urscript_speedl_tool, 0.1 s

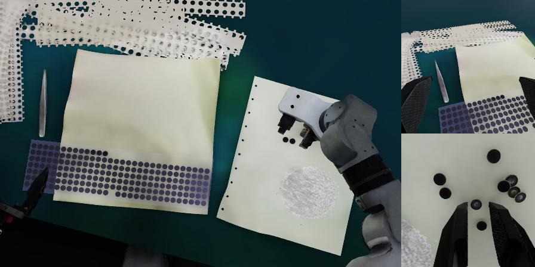R 201 849 157, -16 98 8, 50 1 86, 19. L -279 707 80, 38 31 87, 92 -6 -38, 82. Camera 864, 0 98 17, 100 0 0

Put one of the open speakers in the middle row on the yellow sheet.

speedl(in_tool([0.007, 0.011, -0.018, -0.04, 0.05, 0.00]), a=5) # right
rq_move(197) # right
speedl(in_tool([0.000, 0.000, 0.000, 0.00, 0.00, 0.00]), a=5) # left
rq_move(0) # left
